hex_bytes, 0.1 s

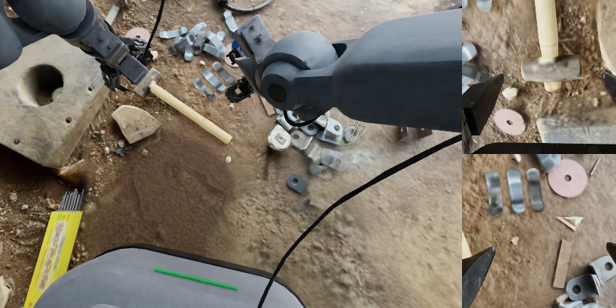R 41 558 289, -15 89 43, 79 -16 59, 101. L -230 589 310, 9 99 10, -65 14 -75, 91. Camera 708, 0 98 18, 100 0 0

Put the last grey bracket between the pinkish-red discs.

8008008008008008000018048017F8800800800191
